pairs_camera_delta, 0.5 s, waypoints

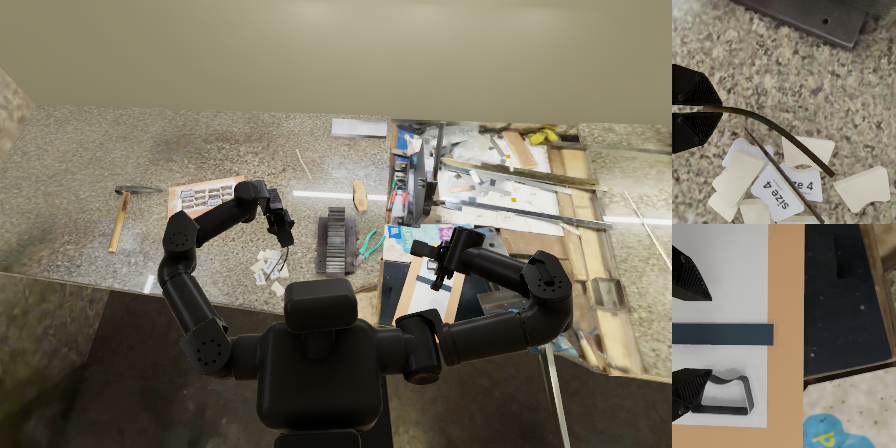R 360 198 1284, 1 47 88, 37 -82 43, 61. L -193 61 1371, 4 51 86, -93 33 -15, 5. Camera 1289, -2 -47 -88

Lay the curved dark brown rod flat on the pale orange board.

R: position x=+0 y=+0 z=+0 grip=+1 | L: position x=+97 y=+55 z=-65 rotation rx=-15.8 ry=+19.5 rz=-14.6 grip=-5
